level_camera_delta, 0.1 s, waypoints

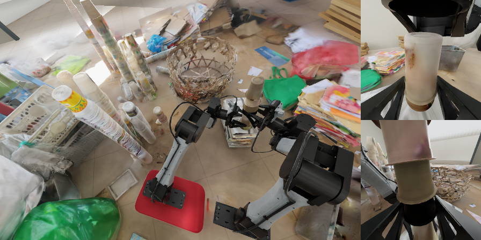R 253 553 345, -70 0 71, 71 1 70, 57. L 255 659 351, 92 0 -39, -39 -1 -92, 62. Camera 948, -12 86 50, 99 14 0

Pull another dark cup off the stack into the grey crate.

R504500500500503500497 L500500500499499500497
